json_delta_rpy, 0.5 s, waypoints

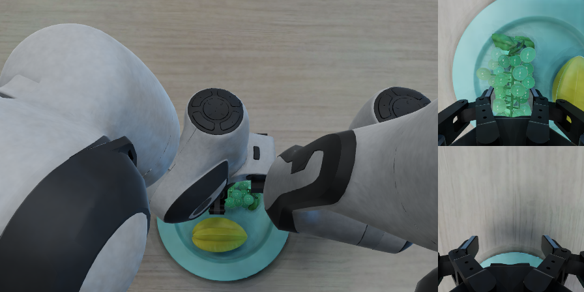R 395 -194 108, 1 0 -100, -100 0 -1, 85. L 422 9 37, 0 -1 -100, -100 0 0, 44. Camera 150 1 930, 37 1 -93, 2 -100 0

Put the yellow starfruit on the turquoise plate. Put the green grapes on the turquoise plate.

{"right": {"position": {"x": 0.3, "y": 0.4, "z": -0.6}}, "left": {"position": {"x": 1.7, "y": 0.5, "z": -0.7}, "rotation": {"roll": 0.6, "pitch": -0.2, "yaw": 0.0}, "grip": 0.80}}
